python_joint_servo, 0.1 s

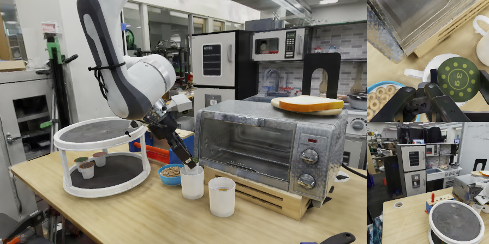R joints -5 24 -1 -133 -93 160 -50, 539 -74 116, 34 -40 -85, -75 -66 1, 49. Camera -31 -427 433, 81 52 -28, 53 -85 -5
arm.servo_j([-0.091, 0.414, -0.019, -2.313, -1.616, 2.787, -0.878])
arm.gripper.move(0.049)

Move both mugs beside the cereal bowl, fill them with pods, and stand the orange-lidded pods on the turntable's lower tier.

arm.servo_j([-0.090, 0.477, -0.019, -2.271, -1.667, 2.792, -0.815])
arm.gripper.move(0.031)
